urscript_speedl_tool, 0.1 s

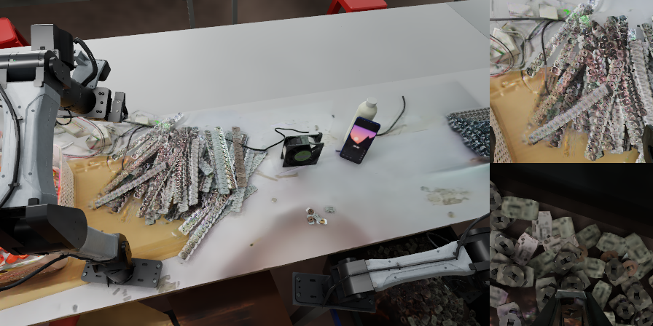R 713 1027 236, 22 97 14, 52 1 -85, 16. L -319 519 501, 4 87 49, 100 0 -9, 98. Camera 842, 2 82 57, 100 -3 0

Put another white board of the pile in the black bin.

speedl(in_tool([0.001, 0.009, 0.032, -0.01, 0.06, -0.01]), a=5) # right
rq_move(229) # right
speedl(in_tool([0.000, 0.000, 0.000, 0.00, 0.00, 0.00]), a=5) # left
rq_move(0) # left
